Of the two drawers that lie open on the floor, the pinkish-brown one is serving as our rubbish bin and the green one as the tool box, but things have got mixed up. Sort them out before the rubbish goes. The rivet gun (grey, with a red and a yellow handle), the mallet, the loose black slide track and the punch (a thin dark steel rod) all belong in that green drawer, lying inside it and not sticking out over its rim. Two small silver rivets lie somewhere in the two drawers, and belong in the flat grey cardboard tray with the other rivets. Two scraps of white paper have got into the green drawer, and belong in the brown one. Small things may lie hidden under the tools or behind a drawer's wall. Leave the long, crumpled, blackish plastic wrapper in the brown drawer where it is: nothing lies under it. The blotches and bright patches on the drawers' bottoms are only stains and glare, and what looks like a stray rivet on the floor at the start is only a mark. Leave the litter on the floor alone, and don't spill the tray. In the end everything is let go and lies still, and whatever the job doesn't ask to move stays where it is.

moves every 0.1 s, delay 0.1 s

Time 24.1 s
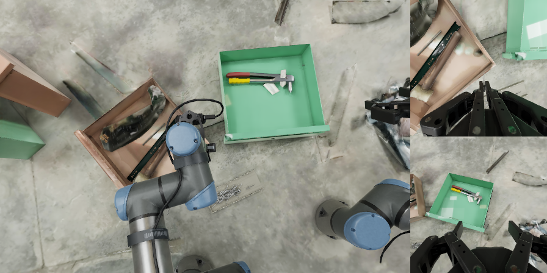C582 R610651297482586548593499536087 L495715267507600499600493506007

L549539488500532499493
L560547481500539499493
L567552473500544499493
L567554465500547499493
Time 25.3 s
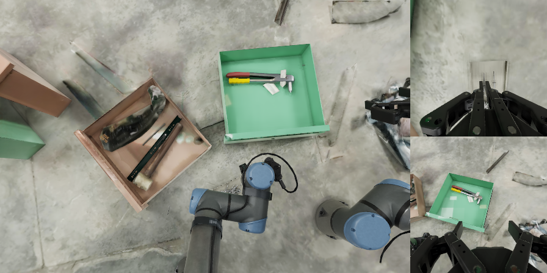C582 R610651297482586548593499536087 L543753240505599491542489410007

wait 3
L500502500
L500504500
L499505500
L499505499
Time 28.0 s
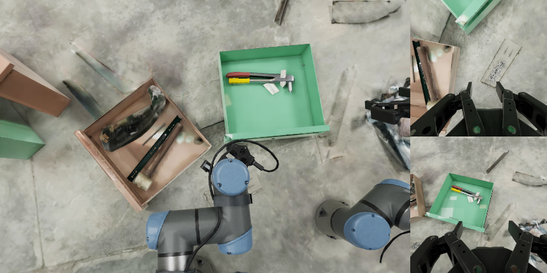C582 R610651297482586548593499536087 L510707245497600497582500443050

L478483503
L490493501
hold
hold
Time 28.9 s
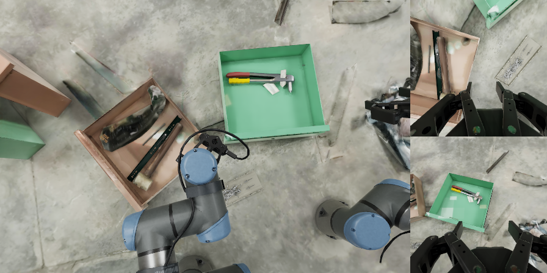C582 R610651297482586548593499536087 L491711252496600497585502447050

L401575511
L408570499
L425558491
L452538489
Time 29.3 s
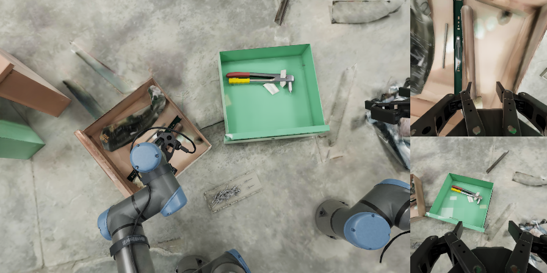C582 R610651297482586548593499536087 L457736256496600497585502447050

L478517494
L495504498
hold
hold
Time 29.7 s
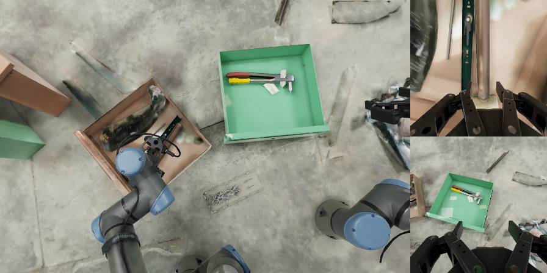C582 R610651297482586548593499536087 L448743254496600497585502447050

hold
L500508500
L500524500
L500530499
L501521499
L500506499
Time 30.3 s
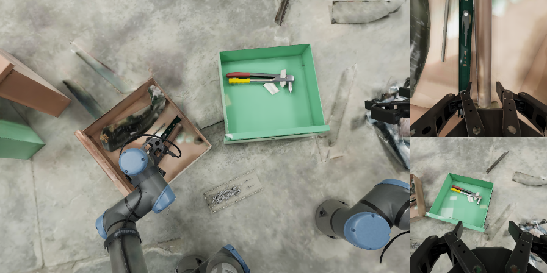C582 R610651297482586548593499536087 L448750254496600497585502447050

hold
hold
hold
L500500500500500500460
L500500500500500500460
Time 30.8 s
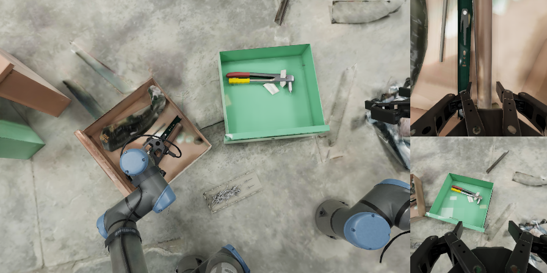C582 R610651297482586548593499536087 L448751254496600497585502447050

L500499500500500500460
L500499500500500500468
L500500500500500500471
L500500501500500500471
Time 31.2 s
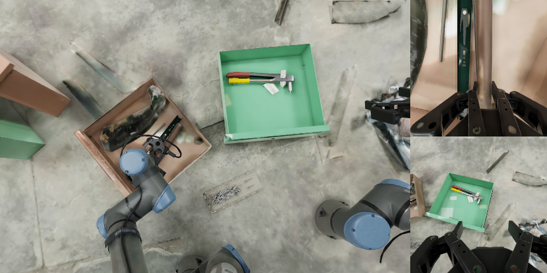C582 R610651297482586548593499536087 L448751253496600497585501447029

L500500501500500500471
L500493501
L500486500
L500471501
L499462501
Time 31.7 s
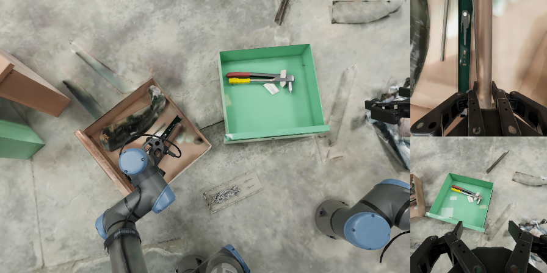C582 R610651297482586548593499536087 L448748253497600496585501447029

L499448501
L499442500
L499437501
L499437501
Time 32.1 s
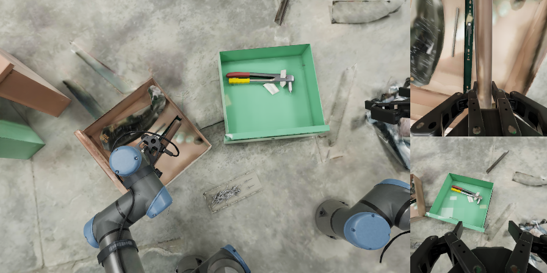C582 R610651297482586548593499536087 L448730253497600497585501447029

L499459501
L500482500
hold
hold
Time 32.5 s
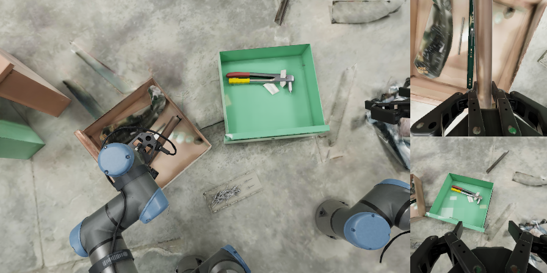C582 R610651297482586548593499536087 L448717254496600497585501447029

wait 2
L503498506500502500490
L514496522500507499490
L531493545500514499490
L552492566500521498490
L574493579500526498490
L597495584500530498490
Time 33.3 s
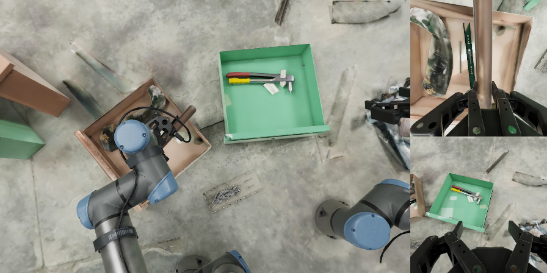C582 R610651297482586548593499536087 L461715271497600497574500432029

L619499581500532498490
L635503572499533498490
L642507558499532498490
L640510541498529498490
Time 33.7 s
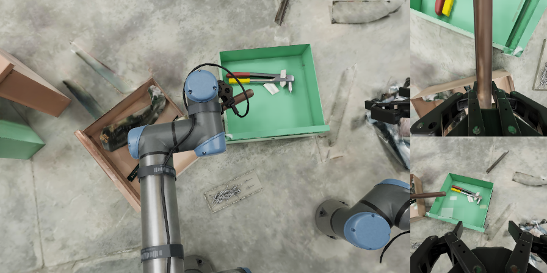C582 R610651297482586548593499536087 L504715299499600498542499409029

L627511524499525498490
L603511512499520499490
L566508504500513499490
L529504501499506500490
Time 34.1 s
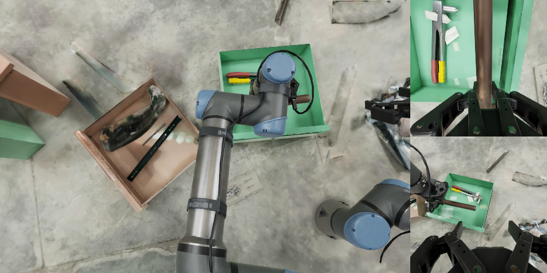C582 R610651297482586548593499536087 L547718308500600497513497401029

L507501500
hold
hold
hold
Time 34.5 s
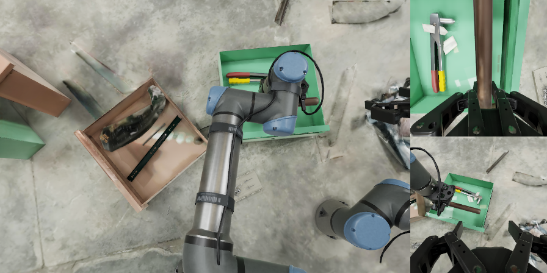C582 R610651297482586548593499536087 L551719308500600496510496401029

L500519502
L500561503
L500598501
L499592497
L499550497
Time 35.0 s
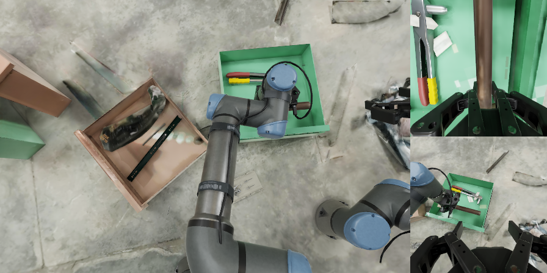C582 R610651297482586548593499536087 L551741309500600496510496401029

L500514498
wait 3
L500502500
L500504500501499499490
L500505500
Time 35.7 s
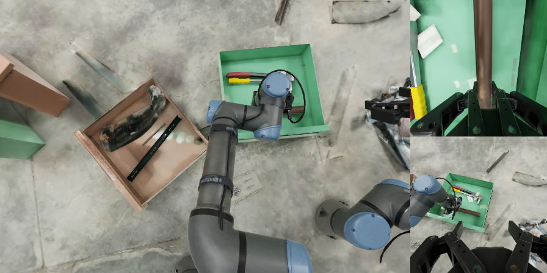C582 R610651297482586548593499536087 L551749308500600496510496401029

L500506499
L499502501500500500514
L499502500500500500514
L499501500500500500514
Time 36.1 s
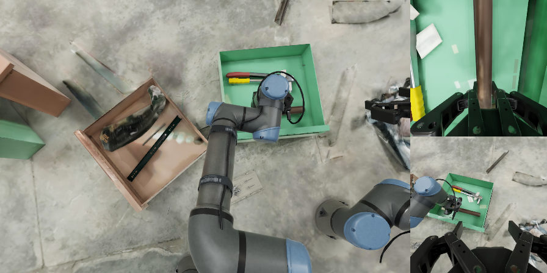C582 R610651297482586548593499536087 L551751308500600497510497401032

L500500500500500500508
L500495500
L500491500
L499481501500500500489
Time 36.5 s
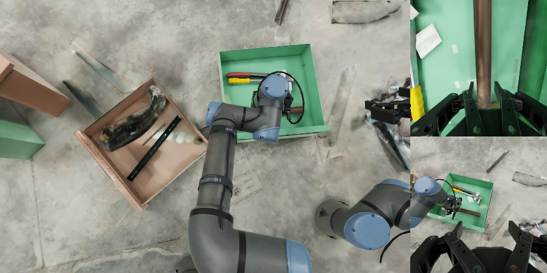C582 R610651297482586548593499536087 L551750308500600497510497401043

L500474501500500500489
L500480501500476501490
L500491500500453502500
L499499500500435502500
